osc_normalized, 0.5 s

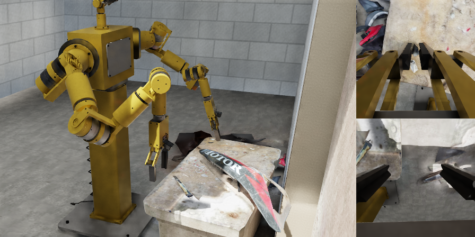R 425 -470 184, -2 0 -100, -2 -100 0, 91. L 454 296 38, 27 4 -96, 16 -99 0, 14. Camera 941 -1677 886, -32 88 -34, 94 34 0

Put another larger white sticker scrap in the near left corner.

[0.000, 0.000, 0.000, 0.000, 0.000, 0.000, -1.00, 0.001, 0.006, -0.032, 0.000, 0.000, 0.000, 0.80]
